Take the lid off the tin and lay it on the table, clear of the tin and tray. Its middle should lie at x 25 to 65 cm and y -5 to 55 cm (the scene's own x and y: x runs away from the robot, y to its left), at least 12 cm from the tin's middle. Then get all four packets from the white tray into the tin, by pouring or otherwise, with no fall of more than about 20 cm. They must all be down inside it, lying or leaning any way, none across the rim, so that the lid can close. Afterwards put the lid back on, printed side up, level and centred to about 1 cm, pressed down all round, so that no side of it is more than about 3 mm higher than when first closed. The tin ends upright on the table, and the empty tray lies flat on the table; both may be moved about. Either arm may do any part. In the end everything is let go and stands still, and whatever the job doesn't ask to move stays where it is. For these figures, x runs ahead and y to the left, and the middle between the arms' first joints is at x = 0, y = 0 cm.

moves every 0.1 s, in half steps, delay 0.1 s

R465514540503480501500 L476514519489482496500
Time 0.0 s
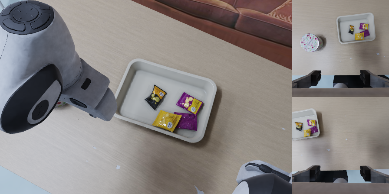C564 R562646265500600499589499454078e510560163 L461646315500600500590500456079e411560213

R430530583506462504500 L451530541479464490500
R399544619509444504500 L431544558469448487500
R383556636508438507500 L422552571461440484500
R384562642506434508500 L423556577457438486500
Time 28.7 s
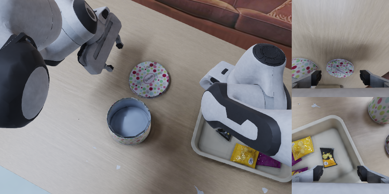C564 R559699334493600499425496565067e559579240 L476697380549585484531499595078e441578297

R526530451502480490500 L496500497
R515514468501490493500 L496498497
R507498483500496496500
R504490491
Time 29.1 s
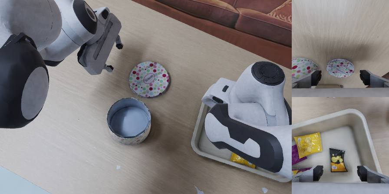C564 R563705328498600500418498556067e560578239 L476697379549585484531500595078e441578297

R503490492
R503490492
R503490492
R503490492
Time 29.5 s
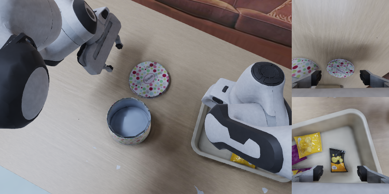C564 R563705328498600500417499556067e560578239 L476697379549586484531500595078e442578297

R503490492
R503490492
R503490492
R504490494
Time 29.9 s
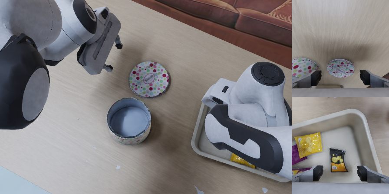C564 R563705328498600500417499556067e560578239 L476697379549586484531500595078e442577296

R500492496
R499496498
hold
hold
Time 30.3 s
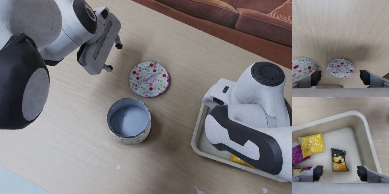C564 R563703327500600500417500556067e559577238 L476697379549586484531500595078e442577296

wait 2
R500528500500498500500
R500548500500496500500
R500562500501494502500
R497556504
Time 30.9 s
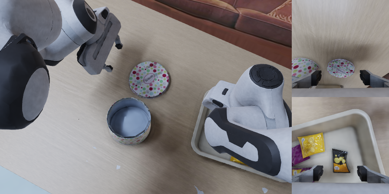C564 R564705327501600500416501554067e559577239 L476697379549586484531500595078e442577296

R497554508
R498548510
R500546513
R499542516
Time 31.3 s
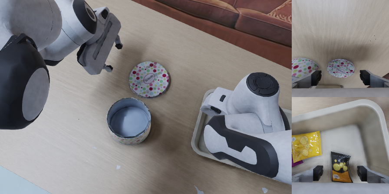C564 R563712325500600500415500553067e560580241 L476697379549586484531500595078e442577296

R499538516
R500536518
R500534518
R500534518
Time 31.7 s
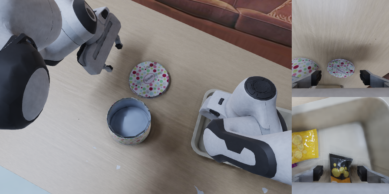C564 R563715325500600500414500552067e561582243 L476697379549586484531500595078e442577296

R500534518
R500528518
R500524518
R500518518
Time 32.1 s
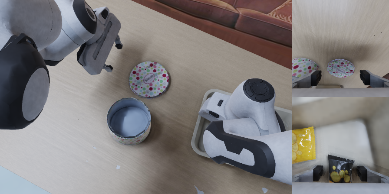C564 R563718325500600500414500551067e561584244 L476697379549586484531500595078e442577296

R500516518
R500516518
R499516516
R499516516
R499516516
R499516516
R499516516
R500516513
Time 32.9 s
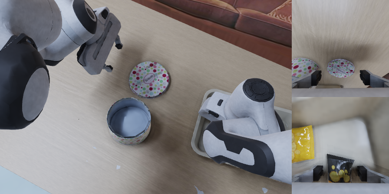C564 R563718326500600500415500552067e562584244 L476697379549586484531500595078e442577296

R498516510
R498516505
R496516502
R496516502
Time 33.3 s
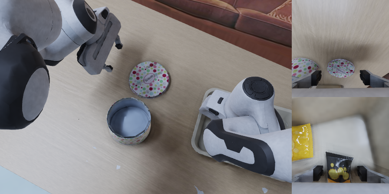C564 R564718327500600501415500553067e562585245 L476697379549586484531500595078e442577296

R496508500
R496502500
R496502500496500502495
R496502500496500502495
R496504500496500502494
R496504497496500502494
R496504497496500502494
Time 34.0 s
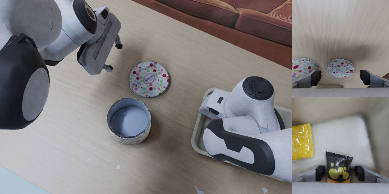C564 R564718327500600501415500553057e562585245 L476697379549586484531500595078e442577296

R496504497496500502494
R496504497496500502494
R496504497496500502495
R495504496496500502494
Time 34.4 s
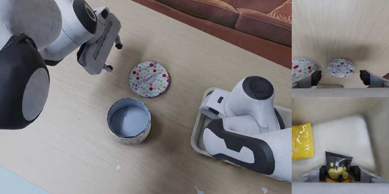C564 R564718328500600501415500553048e562585245 L476697379549586484531500595078e442577296

R495502496496500502495
R495502496496500502495
R495502496497500504507
R495502496
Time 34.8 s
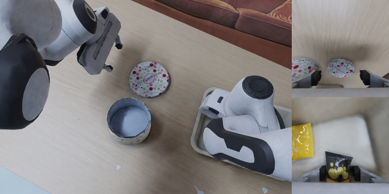C564 R564718328500600500415500553047e562585245 L476697379549586484531500595078e442577296

R495502496
R496502497
R496502497
R496502497
R498502496
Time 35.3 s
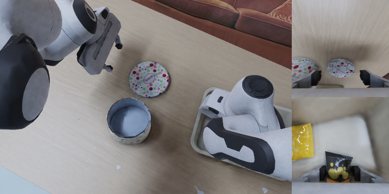C564 R564718328500600500415500553047e562585245 L476697379549586484531500595078e442577296

R498502496
R498502496
R498502496
R498502496
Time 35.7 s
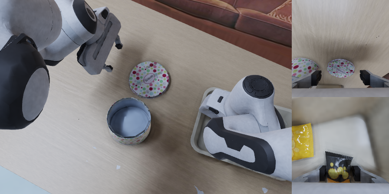C564 R564718328500600500416500554047e562585245 L476697379549586484531500595078e442577296

R495448496
R494394496
R476364497499510498500
R464348491501522493500
